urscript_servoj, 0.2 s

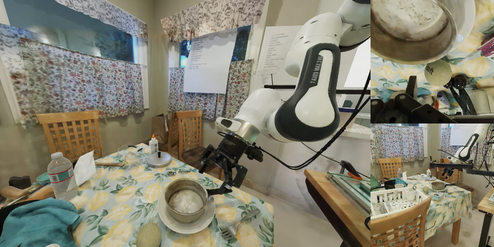R joints -50 39 49 -144 -10 191 -56, 545 111 158, 39 44 -81, -80 59 -7, 88. Camera 497 429 434, 38 -89 -26, -91 -41 4
servoj([-0.8793, 0.6815, 0.8572, -2.5116, -0.1755, 3.3318, -0.9853])
rq_move(0)

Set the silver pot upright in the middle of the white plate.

halt
